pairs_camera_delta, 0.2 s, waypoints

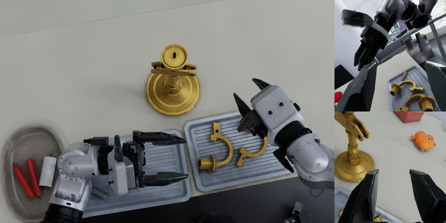R 135 -35 691, -47 -65 60, 78 -62 -5, 36. L 21 77 664, 99 -3 -12, 6 97 24, 54. Camera 822, 0 -23 -97

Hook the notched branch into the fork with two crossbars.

R: position x=+20 y=+7 z=+15 rotation rx=-9.8 ry=+5.5 rz=-4.9 grip=-1 | L: position x=+4 y=+3 z=+0 rotation rx=+0.2 ry=+0.2 rz=+0.9 grip=+1
